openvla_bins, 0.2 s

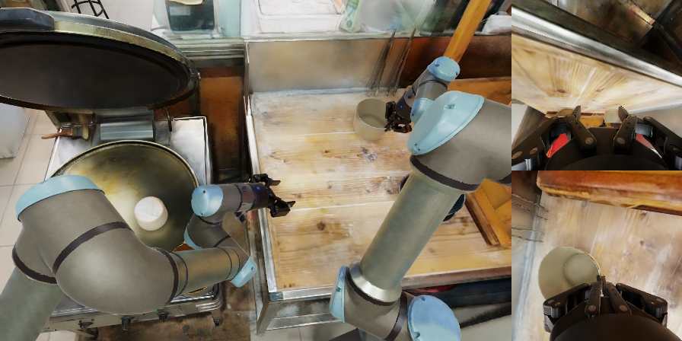R 477 -152 1152, -12 40 91, 37 87 -34, 4. L 93 70 996, 71 -2 70, -48 -75 46, 80. Camera 940, 5 -55 -83

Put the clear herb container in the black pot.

129 124 121 128 128 128 0 128 128 128 128 128 128 232
